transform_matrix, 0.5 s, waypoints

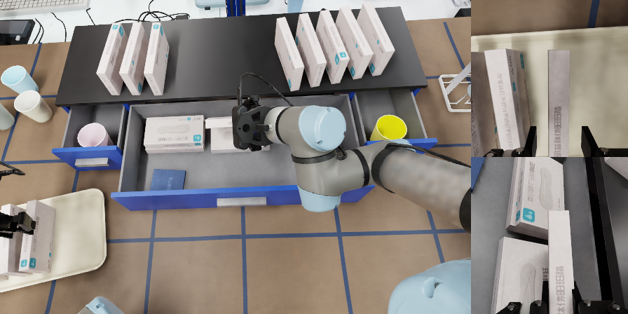R 584 -3 130, 49 50 -71, 82 1 57, 21. L 324 515 117, 0 0 -100, 15 -99 0, 44. Camera 177 -20 808, 41 4 -91, -2 -100 -5
right matrix: -0.292 0.823 0.488 0.584 0.864 0.007 0.504 -0.003 0.411 0.568 -0.712 0.130; gripper: 0.021
left matrix: 0.989 0.145 0.001 0.324 0.145 -0.989 0.005 0.515 0.002 -0.005 -1.000 0.117; gripper: 0.044

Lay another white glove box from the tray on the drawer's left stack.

right matrix: -0.292 0.823 0.487 0.600 0.864 0.008 0.504 -0.004 0.411 0.568 -0.713 0.105; gripper: 0.014
left matrix: 0.989 0.150 -0.005 0.324 0.150 -0.989 -0.004 0.514 -0.005 0.004 -1.000 0.078; gripper: 0.041
